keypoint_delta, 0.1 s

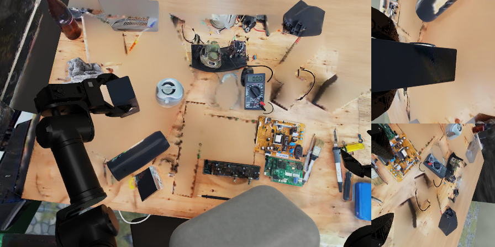R 473 1019 196, -43 60 67, 84 -2 55, 92. L -179 1058 343, 62 73 28, -36 -6 93, 71. Camera 1202, 0 97 23, 100 0 0

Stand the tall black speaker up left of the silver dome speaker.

L497511507513504471502489515
